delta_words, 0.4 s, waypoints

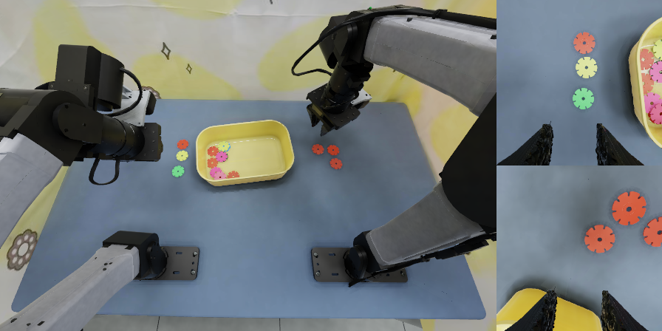R 173 444 322, -3 100 4, 54 4 -84, 33. L -212 392 236, 0 91 41, 100 1 -1, 32. Camera 538, -1 90 44, 100 2 0

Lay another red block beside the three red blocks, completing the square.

R left 116 up 2 near 47 tipnear 5 ccw 36 tipleft 3 close 10 L right 0 tipaway 0 open 1
